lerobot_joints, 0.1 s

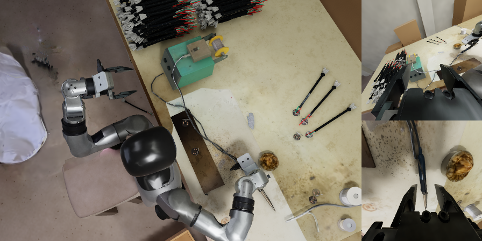R joints -84 -68 69 -16 9 50 70, 307 -159 49, 21 2 -98, 97 11 21, 37. L joints 91 11 132 -15 -99 33 -84, 20 239 331, 95 -9 -29, -19 -93 -32, 59. Camera 14 -166 1153, 11 27 -96, 93 -38 0
{"right_j1.pos": -83.9, "right_j2.pos": -67.8, "right_j3.pos": 69.2, "right_j4.pos": -15.7, "right_j5.pos": 9.2, "right_j6.pos": 49.9, "right_j7.pos": 69.8, "right_grip.pos": 46, "left_j1.pos": 90.9, "left_j2.pos": 10.9, "left_j3.pos": 131.9, "left_j4.pos": -15.1, "left_j5.pos": -99.1, "left_j6.pos": 33.4, "left_j7.pos": -84.1, "left_grip.pos": 72}

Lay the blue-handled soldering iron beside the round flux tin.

{"right_j1.pos": -85.5, "right_j2.pos": -77.4, "right_j3.pos": 62.6, "right_j4.pos": -17.7, "right_j5.pos": 16.0, "right_j6.pos": 44.1, "right_j7.pos": 75.0, "right_grip.pos": 46, "left_j1.pos": 90.9, "left_j2.pos": 10.9, "left_j3.pos": 131.9, "left_j4.pos": -15.1, "left_j5.pos": -99.1, "left_j6.pos": 33.4, "left_j7.pos": -84.1, "left_grip.pos": 73}
